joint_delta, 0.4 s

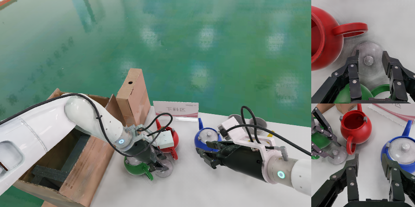R joints 79 -59 -83 74 -91 -25 70, 519 41 148, 40 65 -65, 76 -63 -16, 40. L joints -78 56 63 -53 97 63 -36, 473 175 51, 19 -36 -91, -88 -47 1, 40. Camera 204 34 734, 60 29 -75, 30 -95 -13

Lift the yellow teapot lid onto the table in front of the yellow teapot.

R528521553393626396335501 L477514505352527523271505
